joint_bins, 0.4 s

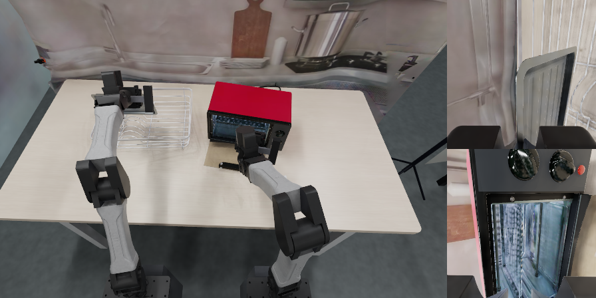R joints 17 101 64 8 26 102, 510 -103 163, 88 -19 -43, -43 7 -90, 29. L joints 10 132 131 -35 6 95, 632 356 220, 81 3 -59, -59 -1 -81, 7. Camera -80 -25 892, 57 -2 -82, 1 -100 3

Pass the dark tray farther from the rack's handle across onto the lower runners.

128 128 128 128 128 128 107 129 120 129 126 130 128 0
